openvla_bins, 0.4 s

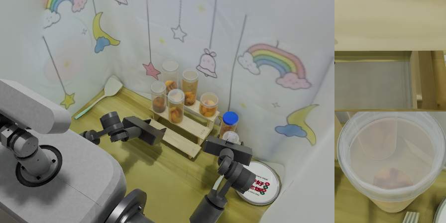R 255 121 1164, 26 -14 95, 93 28 -21, 89. L -50 67 1319, 40 -8 91, -83 -45 33, 79. Camera 1176, -1 -57 -82

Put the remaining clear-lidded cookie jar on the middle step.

130 135 149 128 128 128 243 128 128 128 128 128 128 215
